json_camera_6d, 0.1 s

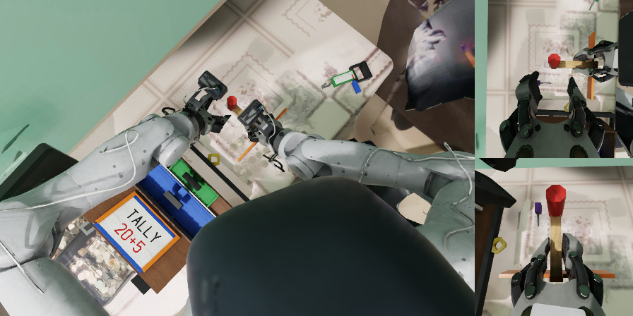R 32 -114 975, -61 -46 65, 67 -73 12, 21. L -51 -130 908, 46 -37 81, 76 63 -14, 52. Camera 1054, 0 -16 -99
{"right": {"position": [0.032, -0.114, 0.975], "rotation": [-0.423, -0.508, -0.750, 0.673, -0.731, 0.115], "gripper": 0.021}, "left": {"position": [-0.051, -0.130, 0.908], "rotation": [0.459, -0.677, -0.575, 0.761, 0.633, -0.138], "gripper": 0.052}}

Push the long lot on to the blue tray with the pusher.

{"right": {"position": [0.032, -0.114, 0.976], "rotation": [-0.423, -0.510, -0.749, 0.673, -0.730, 0.116], "gripper": 0.000}, "left": {"position": [-0.047, -0.134, 0.908], "rotation": [0.477, -0.663, -0.578, 0.752, 0.648, -0.122], "gripper": 0.052}}
